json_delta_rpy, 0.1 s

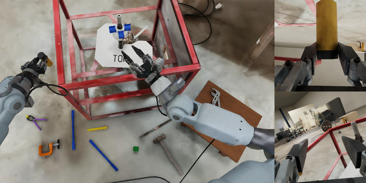R 555 -79 668, 82 56 15, 57 -75 -35, 57. L 651 301 522, 85 -16 -51, 14 99 -8, 31. Camera 170 -26 1297, 32 -9 -94, -14 -99 5

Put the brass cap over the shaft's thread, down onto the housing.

{"right": {"position": {"x": -16.1, "y": 2.9, "z": 1.1}, "rotation": {"roll": 0.2, "pitch": -2.3, "yaw": 2.5}, "grip": 0.55}, "left": {"position": {"x": 0.9, "y": -0.8, "z": 22.6}, "rotation": {"roll": -0.7, "pitch": 0.1, "yaw": 0.4}, "grip": 0.00}}
